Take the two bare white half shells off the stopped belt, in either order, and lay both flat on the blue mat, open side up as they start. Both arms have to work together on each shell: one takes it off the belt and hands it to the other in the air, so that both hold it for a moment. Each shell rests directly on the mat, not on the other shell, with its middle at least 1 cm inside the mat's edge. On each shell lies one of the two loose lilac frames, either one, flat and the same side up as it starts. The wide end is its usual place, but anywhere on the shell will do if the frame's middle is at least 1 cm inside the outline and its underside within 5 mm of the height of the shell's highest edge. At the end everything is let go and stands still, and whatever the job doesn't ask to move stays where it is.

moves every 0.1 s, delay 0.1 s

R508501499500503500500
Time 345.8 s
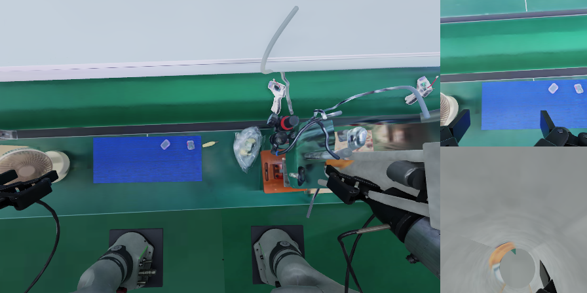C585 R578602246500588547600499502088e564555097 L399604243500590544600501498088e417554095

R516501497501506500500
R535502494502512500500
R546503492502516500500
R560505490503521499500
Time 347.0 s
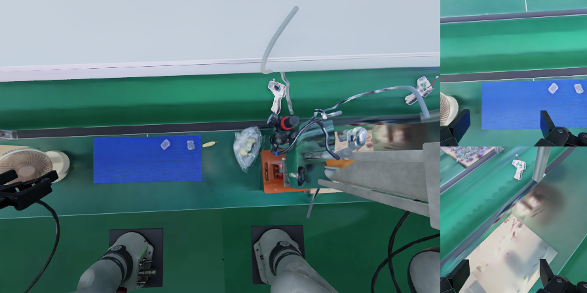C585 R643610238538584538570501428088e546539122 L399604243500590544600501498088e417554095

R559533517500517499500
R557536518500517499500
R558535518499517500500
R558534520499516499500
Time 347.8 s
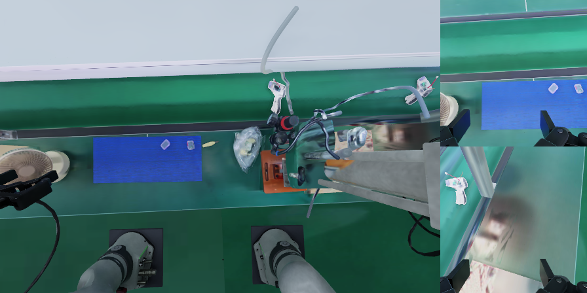C585 R688641254551584517532500405088e583531172 L399604243500590544600501498088e417554095

R530536549501496496500
R525538553502493496500
R525538554502492496500
R526537555502492495500
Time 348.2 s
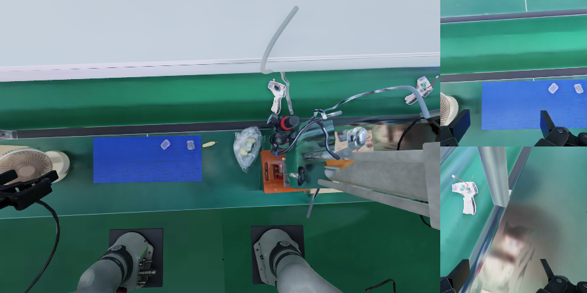C585 R699657274554581522538500407088e602544189 L399604243500590544600501498088e417554095

R525537555502493495500
R524537556502492496500
R525536555502492496500
R527536551502493496500
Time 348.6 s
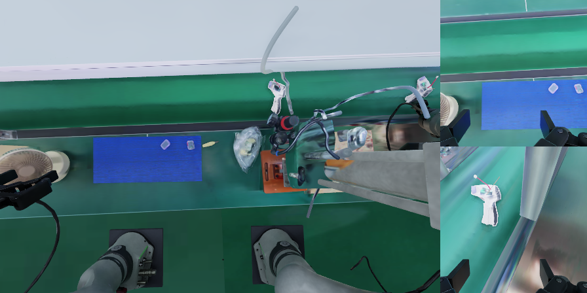C585 R708673297555578530548500412088e614563204 L399604243500590544600501498088e417554095

R527535549502494497500
R525529539502496498500
R525524529501497499500
R518515517
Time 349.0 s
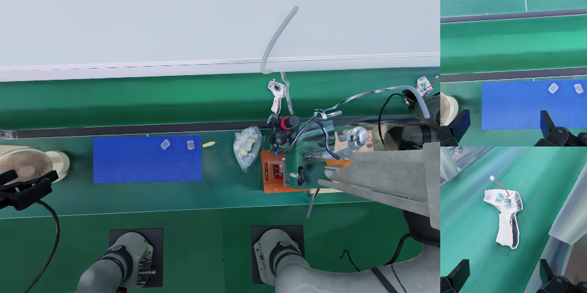C585 R719689315555575537556500417088e623588211 L399604243500590544600501498088e417554095

R512510511
R505502504
R502500502
hold
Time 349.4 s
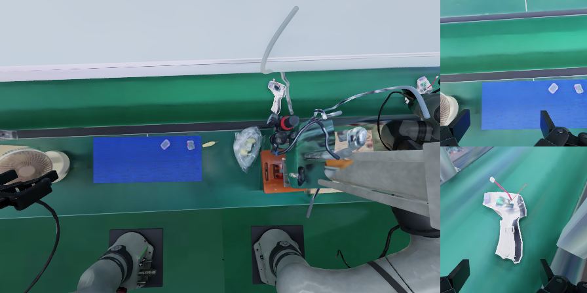C585 R722691318555575537556500417088e625596212 L399604243500590544600501498088e417554095

hold
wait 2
R502502501
R505504502
R509509505
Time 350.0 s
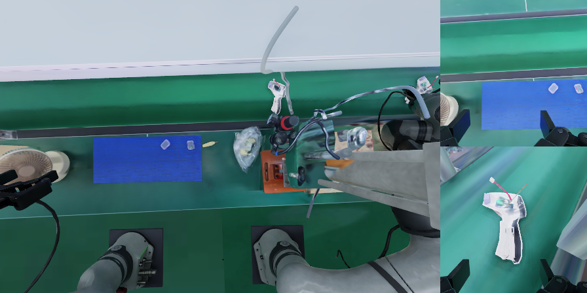C585 R723691318555575537556500417088e625598212 L399604243500590544600501498088e417554095

R512512507500501500500
R513513508
R511512507
R507508505500500499460
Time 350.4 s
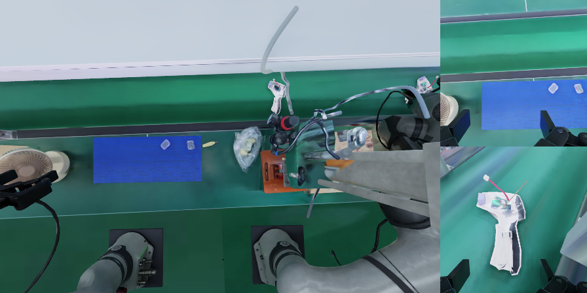C585 R727696320555575536555500417088e626607212 L399604243500590544600501498088e417554095

R504505503500500499460
R501501502500500500460
R500499501500500500460
R500499501500500500460
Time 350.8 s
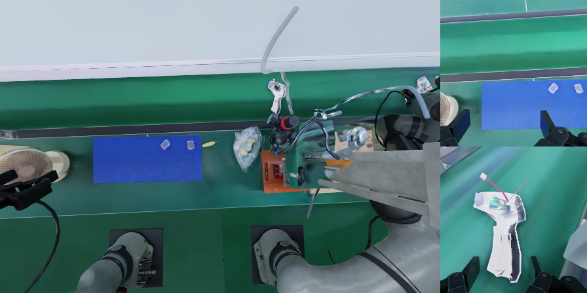C585 R729698321556575536555500416063e626613212 L399604243500590544600501498088e417554095

R500500500500500500460
R500500500500500500460
R499500500500500500460
R499500500500500500460
